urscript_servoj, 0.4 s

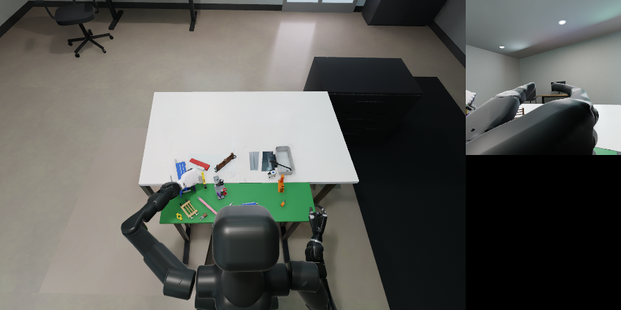R joints 20 -27 -3 -21 38 -15 -23, 317 -379 169, 78 41 48, 49 -87 -6, 23, tips 2 91 166, 2 134 185, -10 96 122, -27 101 119, -48 106 117. L joints -54 53 -61 12 74 -17 4, 561 241 76, 66 20 -72, 29 -96 -1, 25, tips -4 102 164, -3 147 172, 7 110 114, 24 113 115, 42 111 114. Camera -88 40 1249, 56 -3 -83, -4 -100 1
servoj([0.3479, -0.4663, -0.0440, -0.3641, 0.6705, -0.2701, -0.4049]) # right
rq_move(191) # right
set_thumb([0.002, 0.091, 0.166]) # right
set_index([0.002, 0.134, 0.185]) # right
set_middle([-0.010, 0.096, 0.122]) # right
set_ring([-0.027, 0.101, 0.119]) # right
set_little([-0.048, 0.106, 0.117]) # right
servoj([-0.9355, 0.9297, -1.0636, 0.2107, 1.2898, -0.3015, 0.0681]) # left
rq_move(187) # left
set_thumb([-0.004, 0.102, 0.164]) # left
set_index([-0.003, 0.147, 0.172]) # left
set_middle([0.007, 0.110, 0.114]) # left
set_ring([0.024, 0.113, 0.115]) # left
set_little([0.042, 0.111, 0.114]) # left

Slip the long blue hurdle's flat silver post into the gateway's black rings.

servoj([0.3479, -0.4636, -0.0478, -0.3645, 0.6698, -0.2665, -0.4004]) # right
rq_move(178) # right
set_thumb([0.002, 0.092, 0.166]) # right
servoj([-0.9315, 0.9248, -1.0715, 0.2332, 1.2949, -0.2931, 0.0956]) # left
rq_move(192) # left
set_thumb([-0.005, 0.101, 0.164]) # left
set_index([-0.003, 0.148, 0.172]) # left
